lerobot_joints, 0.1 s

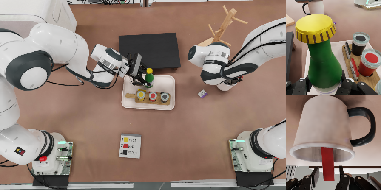R joints 21 17 13 -136 -45 101 -21, 355 -493 110, -7 -85 -53, 100 -5 -4, 44. L joints -31 31 -15 -121 -91 143 144, 362 -3 66, -19 -77 -61, -97 24 0, 53. Camera -96 26 1037, 35 1 -94, -1 -100 -2
{"right_j1.pos": 20.5, "right_j2.pos": 16.8, "right_j3.pos": 12.7, "right_j4.pos": -136.1, "right_j5.pos": -44.8, "right_j6.pos": 100.7, "right_j7.pos": -20.9, "right_grip.pos": 50, "left_j1.pos": -31.1, "left_j2.pos": 31.3, "left_j3.pos": -14.8, "left_j4.pos": -120.8, "left_j5.pos": -91.4, "left_j6.pos": 143.0, "left_j7.pos": 144.1, "left_grip.pos": 60}

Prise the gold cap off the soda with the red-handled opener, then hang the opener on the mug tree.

{"right_j1.pos": 20.4, "right_j2.pos": 16.8, "right_j3.pos": 12.8, "right_j4.pos": -136.1, "right_j5.pos": -44.8, "right_j6.pos": 100.7, "right_j7.pos": -20.9, "right_grip.pos": 50, "left_j1.pos": -31.2, "left_j2.pos": 31.4, "left_j3.pos": -14.7, "left_j4.pos": -121.0, "left_j5.pos": -91.5, "left_j6.pos": 143.2, "left_j7.pos": 144.2, "left_grip.pos": 14}
